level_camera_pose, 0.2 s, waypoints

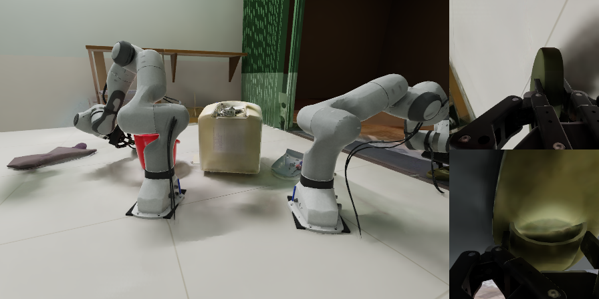R 1172 460 1015, 50 85 16, -31 0 95, 75. L -591 402 1310, 48 56 67, -35 83 -44, 20. Camera 485, 0 32 95, 100 0 0
R793615504550585516469500595075 L352600578548556567465583456020

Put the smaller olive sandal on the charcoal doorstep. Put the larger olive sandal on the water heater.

R793615504550585516470500595040 L352600578548556567465583456000
